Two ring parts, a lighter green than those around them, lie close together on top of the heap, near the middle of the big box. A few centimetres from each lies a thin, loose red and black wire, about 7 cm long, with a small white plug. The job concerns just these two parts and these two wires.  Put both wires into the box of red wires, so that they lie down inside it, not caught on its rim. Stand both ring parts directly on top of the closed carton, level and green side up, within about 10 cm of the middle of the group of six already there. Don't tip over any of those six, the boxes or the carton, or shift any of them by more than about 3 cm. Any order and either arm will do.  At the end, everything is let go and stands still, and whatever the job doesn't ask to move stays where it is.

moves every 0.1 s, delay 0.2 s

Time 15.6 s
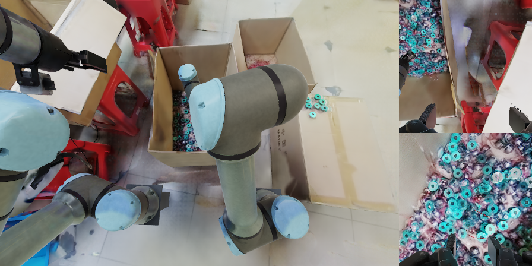C571 R496717368514599503415513449041 L421590331499589545400497505087

R477572507499504508500
R481572506498504508500
R489562503499502506500
R494551502499502504500
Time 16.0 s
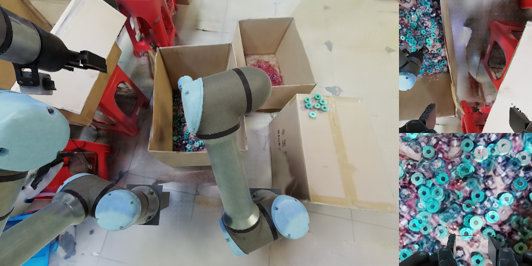C571 R485745371504600500411504454041 L421590331499589545400497505087

R498536500
R500529501
R500516500
R500507500
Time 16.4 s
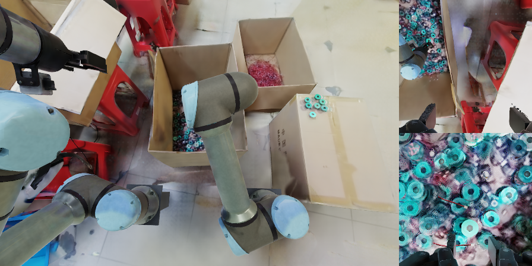C571 R483759372500600500410500456041 L421590331499589545400497505087

hold
hold
R500510500
R499520500
R499530500
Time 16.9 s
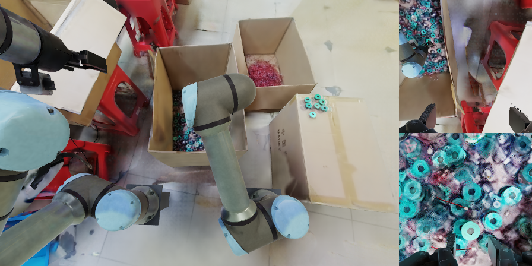C571 R484762372500600500410500456041 L421590331499589545400497505087

R499531500
R500525499
R500518499
R500510499
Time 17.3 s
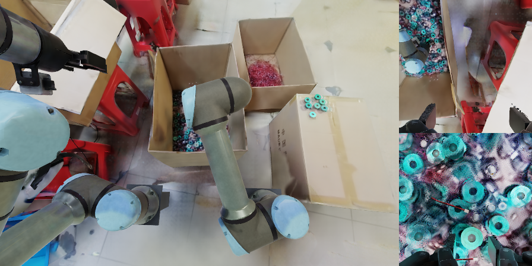C571 R484773372500600500410500456041 L421590331499589545400497505087

R500507500
R500503500
hold
hold
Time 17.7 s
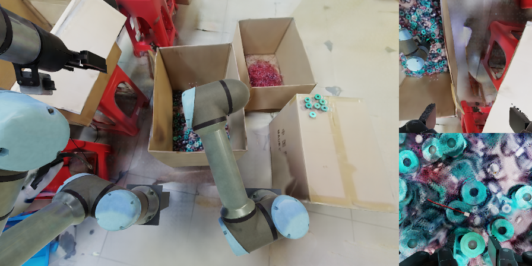C571 R484775372500600500410500456041 L421590331499589545400497505087

hold
R500501500500500500460
R500502500500500500460
R500502500500500500460
R500501499500499500471
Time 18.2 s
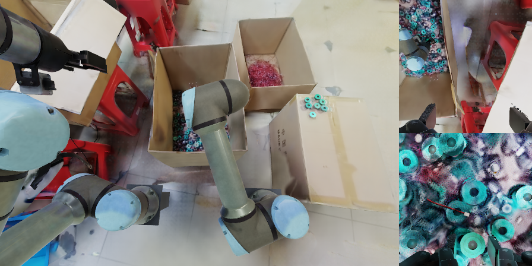C571 R484776372500600500410500456035 L421590331499589545400497505087

R500501499500499500471
R500501498500500500471
R500493498
R500486498
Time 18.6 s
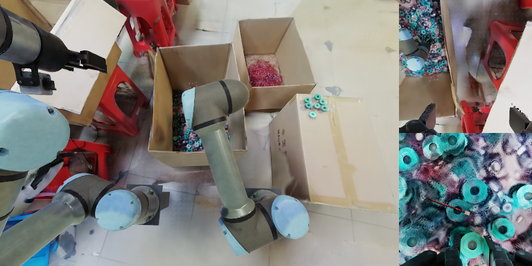C571 R483776372500600500410500456029 L421590331499589545400497505087

R500473499
R499465501
R499474501
R499487501
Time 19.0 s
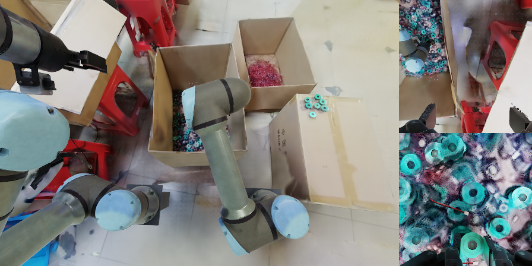C571 R484769372500600500410500456029 L421590331499589545400497505087

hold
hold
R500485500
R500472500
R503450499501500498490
